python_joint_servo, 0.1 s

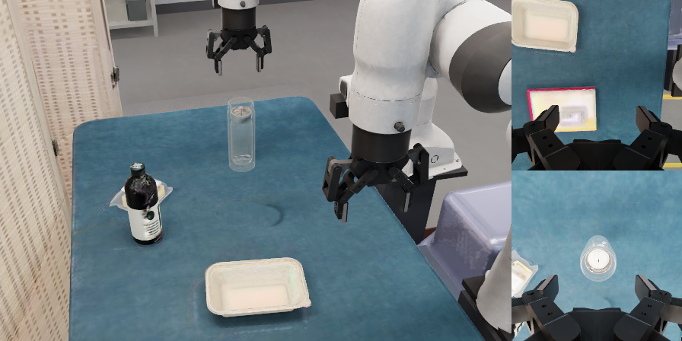R joints -6 -23 -6 -146 -3 124 35, 401 -340 265, 1 0 -100, -100 0 -1, 85. L joints 1 -40 -1 -153 0 111 46, 325 250 302, -3 0 -100, -100 1 3, 85. Camera 631 819 812, -19 -80 -57, -97 23 0
right.servo_j([-0.111, -0.395, -0.098, -2.552, -0.045, 2.168, 0.606])
right.gripper.move(0.085)
left.servo_j([0.010, -0.694, -0.011, -2.673, -0.003, 1.943, 0.799])
left.gripper.move(0.085)

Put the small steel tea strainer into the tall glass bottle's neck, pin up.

right.servo_j([-0.110, -0.406, -0.095, -2.544, -0.044, 2.142, 0.608])
